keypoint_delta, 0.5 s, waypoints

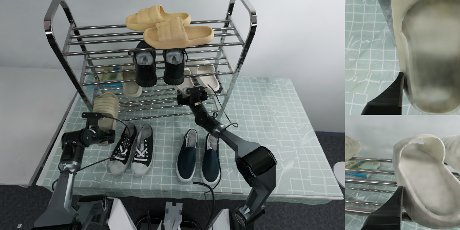R 92 667 610, -23 25 94, 97 0 24, 85. L -281 709 384, 1 85 53, 100 1 -3, 86. Camera 907, 2 82 57, 100 -3 0

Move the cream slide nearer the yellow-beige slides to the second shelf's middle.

R496494486543496513464497491 L500500500494501501503502497
